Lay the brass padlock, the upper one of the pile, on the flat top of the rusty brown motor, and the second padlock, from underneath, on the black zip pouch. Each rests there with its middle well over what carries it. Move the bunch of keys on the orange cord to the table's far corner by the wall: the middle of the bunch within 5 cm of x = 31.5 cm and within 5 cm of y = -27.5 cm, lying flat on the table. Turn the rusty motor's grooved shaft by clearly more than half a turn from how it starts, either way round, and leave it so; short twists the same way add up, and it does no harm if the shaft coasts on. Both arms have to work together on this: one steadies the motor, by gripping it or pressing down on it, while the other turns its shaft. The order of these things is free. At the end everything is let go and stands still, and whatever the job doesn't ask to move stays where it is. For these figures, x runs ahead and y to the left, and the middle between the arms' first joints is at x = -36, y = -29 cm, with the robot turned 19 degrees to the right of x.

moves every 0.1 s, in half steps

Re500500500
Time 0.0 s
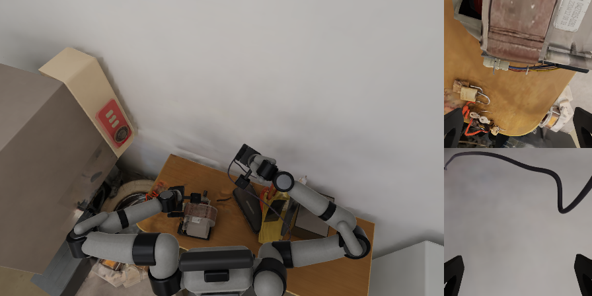C559 R523734378497581558417466544089e595717294 L444795350500600502504502400089e391707294

R502504502e500498502
R506506504496500500500e500494502
R510508506494500498500e500490504
R512508507494500496500e500488504
R514506507492500498500e502486502
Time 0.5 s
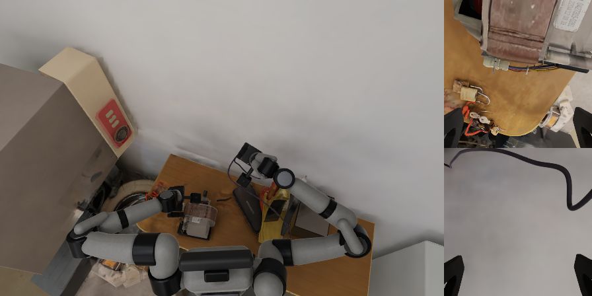C559 R526735379499583556416469545089e595715295 L444795350500600502504502400089e391707294

R516508505490500498500e502484502
R518506505490500498500e502482502
R520504505490500498500e502480500
R522502503490498498500e502478500
R520500501488498497500e502478500
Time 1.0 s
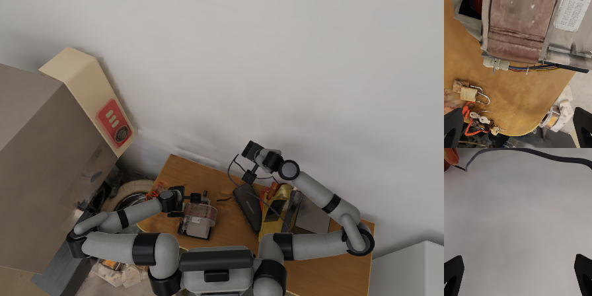C559 R531738381501588548416475548089e595710295 L444795350500600502504502400089e391707294

R518496501488498499500e502476500
R518496499488498501500e502474500
R518494497488498503500e502474496
R512486493488496503500e502474496
R507486488488494505500e500472496
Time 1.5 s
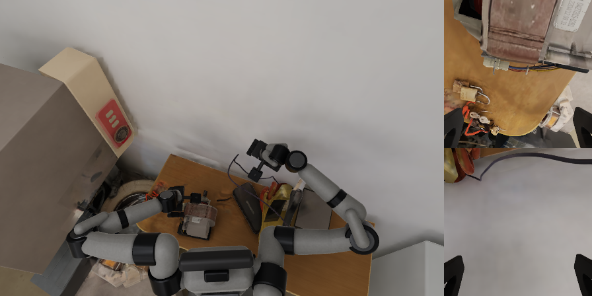C559 R536738380499593536415480549089e596704295 L444795350500600502504502400089e391707294

R507486486488494507500e502474494
R499480482488492507500e500474492
R491476478490490510500e498472492
R491480474487490511500e500474490
R481476469487488511500e498476490
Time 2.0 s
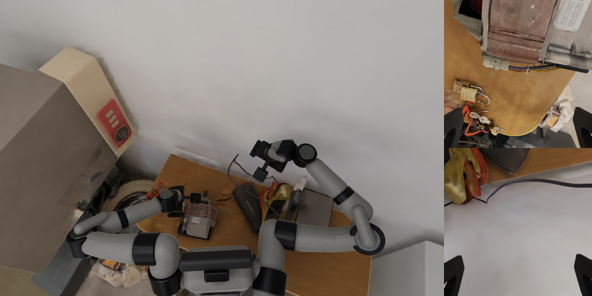C559 R535735374489597523414479546089e596697293 L444795350500600502504502400089e391707294

R475470467491486512500e496476490
R478476463487486511500e499476488
R470474461489484514500e496480490
R468472457489484514500e497478488
R468478453489484514500e497480486
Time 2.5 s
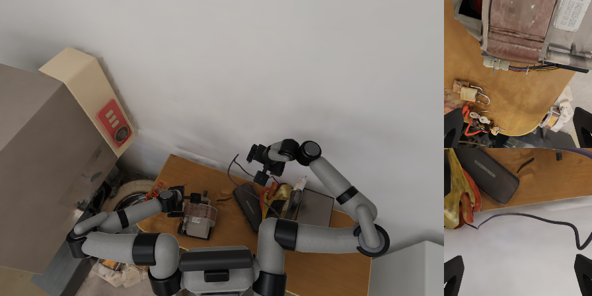C559 R529731364476597509411474539089e595692290 L444795350500600502504502400089e391707294

R462474448491482514500e497484488
R456466450495480512500e494486490
R458466450495480512500e494486490
R463482442489480512500e494486490
R467490442487480511500e493486488
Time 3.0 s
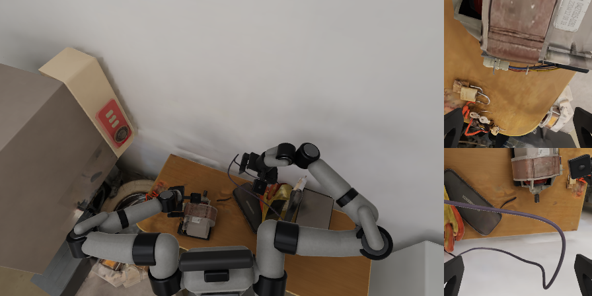C559 R519724351464593497409466525089e594688288 L444795350500600502504502400089e391707294

R466488444490482510500e493486488
R472494445490484508500e491486486
R474500447488486509500e491490486
R474490451492486508500e489490485
R474486455494486508500e489490485
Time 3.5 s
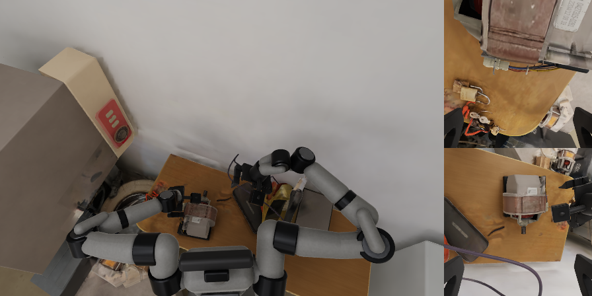C559 R512721338459590485409462515089e593685285 L444795350500600502504502400089e391707294

R480496459492488506500e489494485
R486502463492490506500e489498487
R487500467494492506500e489498485
R487496475496494504500e489498485
R491496484498494502500e488500489
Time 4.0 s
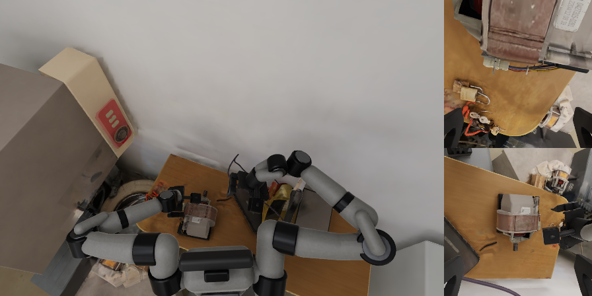C559 R508720330458588478409459509089e592683284 L444795350500600502504502400089e391707294

R495502488e488504489
R500506494e490506490
R500502496e490506490
Re490506490
Re490506490
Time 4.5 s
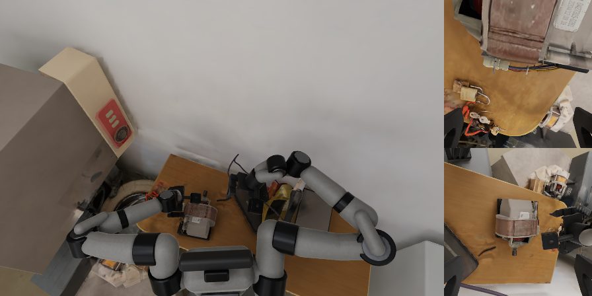C559 R508721329457587476409459510089e592683284 L444795350500600502504502400089e391708294

Re490506492
hold
R488508499502500498500 L508500508500492498500
R478514501504500496500 L513500517498486494500
R456522500506502494488 L525502525498480492494
R440524503512502493488 L521506527496472492494
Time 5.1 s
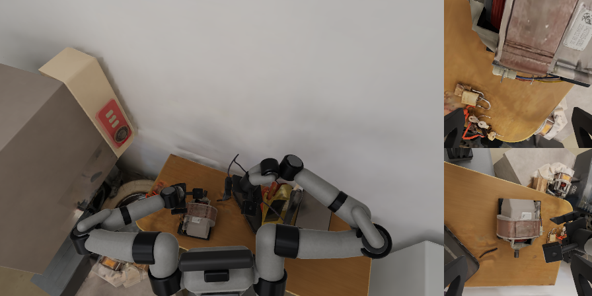C559 R503726329460589477408462511080e593689290 L448793353504600502514501401085e392711298

R444512503514500495494 L517508523496476492500e513518531
R442516501512500495490 L515508521496480492500e513512527
R438528503512502491489 L515504525496478494500
R432530503512502491494 L517500533498476494500
R454514500508500496500 L511508515496486496500
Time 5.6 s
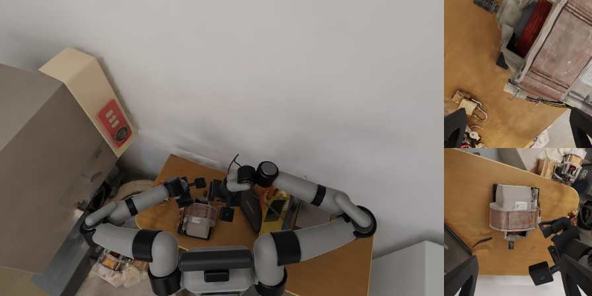C559 R489733330467593487406468508066e588692302 L453793360511599501532498405083e394717305

R460522498506500496489 L510512510496484496492
R454538506510504492489e466494541 L511506523496478494492
R442546501510502490494e456494552 L517508527496476492500e515526525
R462520506510502494500 L511510513496486496500e511504517
R468528507508504494488 L509506516498486498500
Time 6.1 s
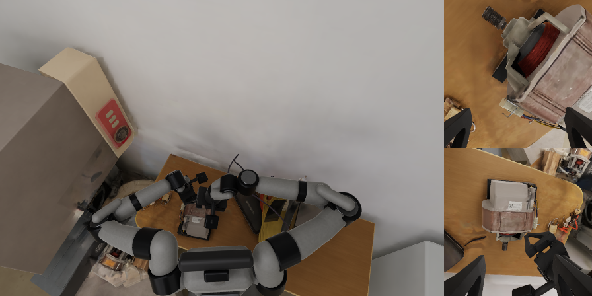C559 R479742330473596495404473507051e581692312 L456795363516599500545493411075e397723309

R468550509510506492488 L513498529498480494500
R458562500510502490495e448484538 L517504529496474492500
R472534503506502496500e461466512 L510512508494484496500
R481532511510502494489 L512516505494486496492e512514511
R481550513512506493489 L511512515496480494492e513520513
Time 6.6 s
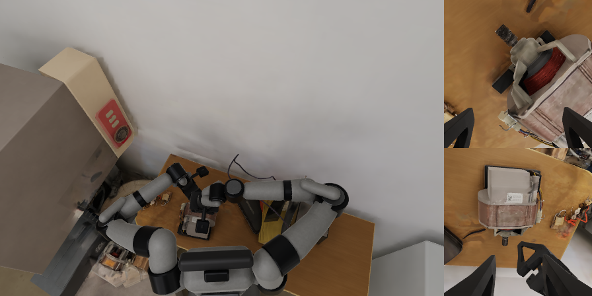C559 R473754331479598504403479508034e572689318 L460795368521598501558488420069e400731312

R478572503509506488494 L513508527498476492495
R482540501506502494500e459482518 L511506517498486494500
R484540505506502494489e457476514 L510520502494486496500
R486554509510504492489 L510520508494480494500e516534507
R482572507510504490495 L515522515494476492500e518528507
